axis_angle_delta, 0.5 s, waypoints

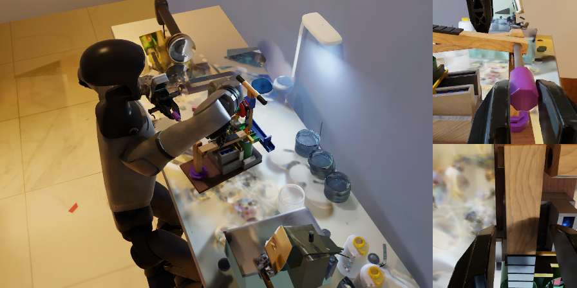R 219 -30 161, -7 -4 -100, -23 97 -2, 36. L 142 112 151, 20 -98 4, -98 -20 1, 16. Camera -43 -771 1028, 22 63 -75, 94 -33 0

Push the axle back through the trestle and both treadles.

right position: -0.1 -0.1 -1.2; rotation: 0.27 -0.91 0.31 1.5; gripper: 3.7
left position: 0.2 -1.2 -0.2; rotation: 0.02 -0.52 -0.85 0.3; gripper: 0.0
